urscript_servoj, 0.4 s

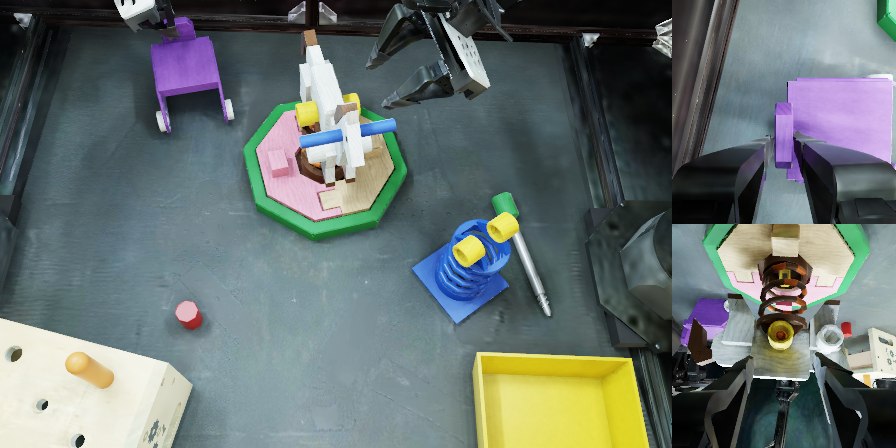R joints -44 -3 28 54 49 -92, 177 -86 178, -17 70 -69, -96 -28 -6, 50. L joints 56 9 18 -17 48 50, 330 196 98, 10 -34 -94, -97 -26 -1, 12. Camera -261 -11 699, 44 -4 -90, 1 -100 5
servoj([-0.7635, -0.0573, 0.4960, 0.9481, 0.8487, -1.6040]) # right
rq_move(40) # right
servoj([0.9788, 0.1611, 0.3146, -0.2902, 0.8323, 0.8736]) # left
rq_move(203) # left

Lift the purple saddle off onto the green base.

rq_move(41) # right
servoj([0.9840, 0.1648, 0.3257, -0.2952, 0.8208, 0.8854]) # left
rq_move(255) # left
